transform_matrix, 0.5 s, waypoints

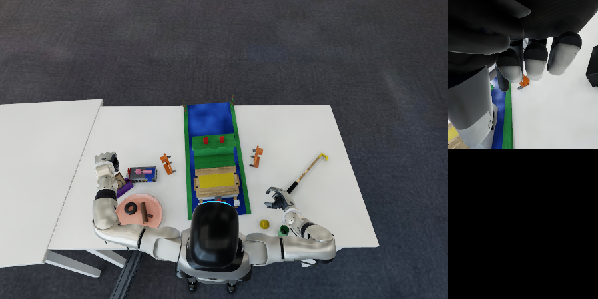R 242 -198 95, 10 70 -70, -99 15 1, 36, tips -14 -74 126, -14 -122 125, -1 -83 78, 13 -85 73, 29 -88 66. L 313 396 156, 16 -27 -95, 88 48 2, 22, tips 21 73 133, 19 107 131, 19 80 82, 32 83 74, 44 86 63. Camera -161 -29 1119, 51 1 -86, 5 -100 2
right matrix: -0.108 -0.989 0.102 0.242 -0.694 0.149 0.705 -0.198 -0.712 0.006 -0.702 0.095; gripper: 0.036; thumb: -0.014 -0.074 0.126; index: -0.014 -0.122 0.125; middle: -0.001 -0.083 0.078; ring: 0.013 -0.085 0.073; little: 0.029 -0.088 0.066
left matrix: -0.449 0.879 0.161 0.313 0.838 0.477 -0.266 0.396 -0.310 0.016 -0.950 0.156; gripper: 0.022; thumb: 0.021 0.073 0.133; index: 0.019 0.107 0.131; middle: 0.019 0.080 0.082; ring: 0.032 0.083 0.074; little: 0.044 0.086 0.063

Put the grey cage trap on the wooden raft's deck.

right matrix: -0.110 -0.988 0.104 0.242 -0.693 0.151 0.705 -0.198 -0.713 0.006 -0.701 0.095; gripper: 0.039; thumb: -0.013 -0.075 0.125; index: -0.014 -0.120 0.125
left matrix: -0.098 0.995 0.028 0.347 0.938 0.102 -0.330 0.339 -0.331 -0.006 -0.943 0.084; gripper: 0.026; thumb: 0.021 0.074 0.132; index: 0.019 0.106 0.131
